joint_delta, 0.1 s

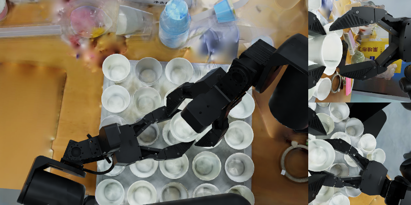R joints -54 -59 63 -141 -14 42 77, 259 -62 159, -26 39 -88, 83 56 0, 80. L joints 19 23 -19 -126 1 14 -54, 262 -67 117, 16 -96 -24, -99 -17 0, 57. Camera 155 19 1060, 18 -3 -98, -15 -99 0

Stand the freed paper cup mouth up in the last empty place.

R505500504502505496494501 L500500500500500500500494
